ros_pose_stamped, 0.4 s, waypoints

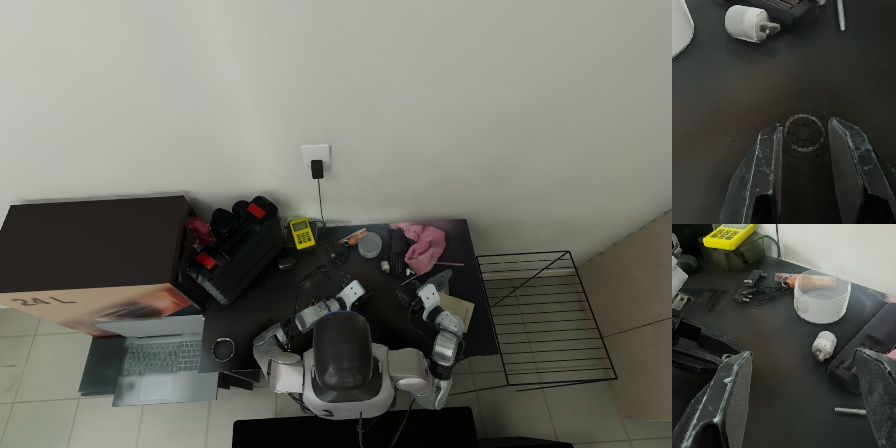R 228 -190 140, 78 54 -32, 57 -82 -3, 48. L 257 -83 29, 44 -77 -45, -87 -50 0, 20. Camera -84 9 1178, 46 -1 -89, -5 -100 -2
right_pose: {position: {x: 0.2284, y: -0.1904, z: 0.1396}, orientation: {x: -0.777, y: -0.232, z: -0.555, w: 0.185}}
right_gripper: {position: 0.0482}
left_pose: {position: {x: 0.2569, y: -0.0826, z: 0.0286}, orientation: {x: 0.738, y: -0.425, z: 0.453, w: 0.264}}
left_gripper: {position: 0.0202}

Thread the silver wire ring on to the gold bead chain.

right_pose: {position: {x: 0.2271, y: -0.1656, z: 0.1313}, orientation: {x: -0.774, y: -0.257, z: -0.545, w: 0.196}}
right_gripper: {position: 0.0405}
left_pose: {position: {x: 0.2608, y: -0.0606, z: 0.0482}, orientation: {x: 0.727, y: -0.415, z: 0.475, w: 0.271}}
left_gripper: {position: 0.0179}
